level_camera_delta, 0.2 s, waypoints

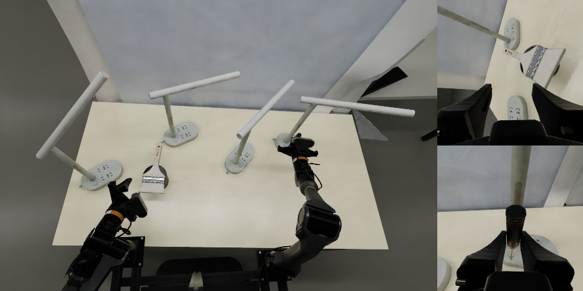R 406 902 460, 13 41 90, 99 0 -14, 19. L -240 846 219, 15 55 82, 32 76 -57, 59. Camera 1066, 7 90 42, 100 -8 0

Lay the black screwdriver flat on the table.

R490480490496496490481 L499501501500500500501
